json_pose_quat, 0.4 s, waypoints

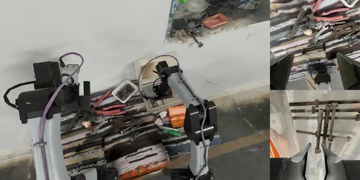R 406 -115 55, -8 17 -98, 96 29 -2, 20. L 275 273 308, 48 1 -87, -2 -100 -2, 87. Camera 50 38 875, 44 1 -90, 0 -100 -1
{"right": {"position": [0.406, -0.115, 0.055], "rotation": [0.081, -0.593, -0.800, -0.046], "gripper": 0.020}, "left": {"position": [0.275, 0.273, 0.308], "rotation": [0.006, -0.968, 0.011, -0.250], "gripper": 0.087}}

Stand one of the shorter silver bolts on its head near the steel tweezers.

{"right": {"position": [0.364, -0.088, 0.130], "rotation": [0.149, -0.574, -0.799, -0.098], "gripper": 0.025}, "left": {"position": [0.275, 0.272, 0.308], "rotation": [0.006, -0.968, 0.011, -0.251]}}
